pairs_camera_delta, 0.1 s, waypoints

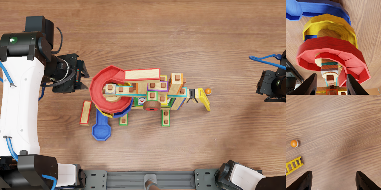R 383 -24 739, 7 2 100, 95 30 -8, 49. L -170 -39 704, 39 22 89, 3 -97 23, 33. Camera 910, 2 -31 -95

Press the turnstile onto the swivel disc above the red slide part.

R: position x=-1 y=+0 z=+0 rotation rx=+0.0 ry=-0.5 rz=+0.0 grip=+1 | L: position x=-57 y=+33 z=+12 rotation rx=+1.2 ry=-2.2 rz=+6.9 grip=+1
